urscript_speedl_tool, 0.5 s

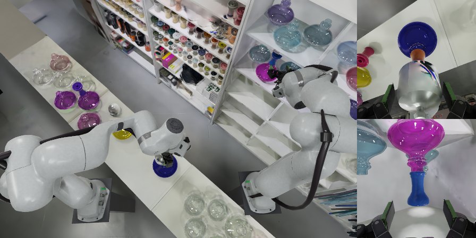R 566 1017 791, 1 38 93, -100 0 1, 87. L -95 1068 280, -20 98 -8, 36 0 -93, 87. Camera 1308, -1 91 41, 100 1 0

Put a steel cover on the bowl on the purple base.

speedl(in_tool([0.000, 0.000, 0.000, 0.00, 0.00, 0.00]), a=5) # right
rq_move(0) # right
speedl(in_tool([0.001, 0.000, 0.003, 0.00, 0.00, 0.00]), a=5) # left
rq_move(0) # left
